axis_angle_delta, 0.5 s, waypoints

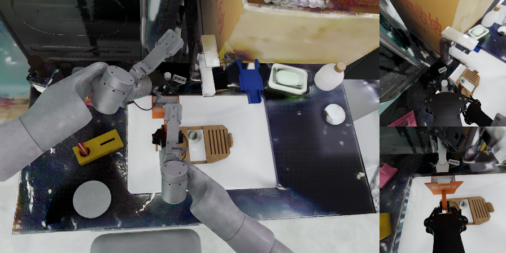R 472 -68 137, 75 0 -66, 0 -100 0, 14. L 577 -66 256, 50 -50 -71, -71 -71 0, 17. Camera 161 -5 1012, 34 -14 -93, -7 -99 13

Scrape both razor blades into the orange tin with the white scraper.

right position: 0.2 0.0 0.3; rotation: 0.29 -0.93 -0.23 0.6; gripper: 0.0
left position: 0.0 0.1 0.3; rotation: -0.07 0.04 1.00 0.2; gripper: 0.0
